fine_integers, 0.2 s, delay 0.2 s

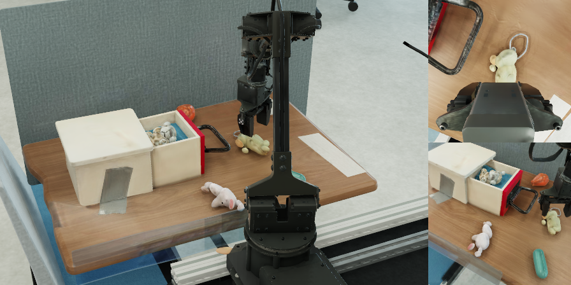R 362 -117 66, 2 0 -100, 56 -83 1, 50. Camera -651 341 725, 79 -29 -53, -34 -94 1
36151,-11728,6603,29961,9137,212,5023

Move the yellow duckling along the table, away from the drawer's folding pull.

36185,-12507,5933,30021,8995,-54,5090
